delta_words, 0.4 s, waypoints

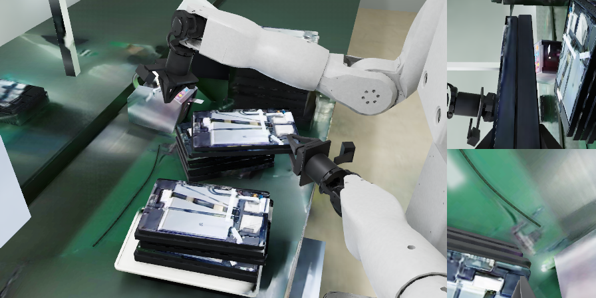R -135 588 960, -30 95 1, -59 -19 78, 0. L 163 600 796, -46 2 89, 1 100 -1, 27. Camera 788, 1 62 79, 100 -1 0

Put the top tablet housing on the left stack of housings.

R right 0 L left 37 up 19 near 166 cw 7 close 27
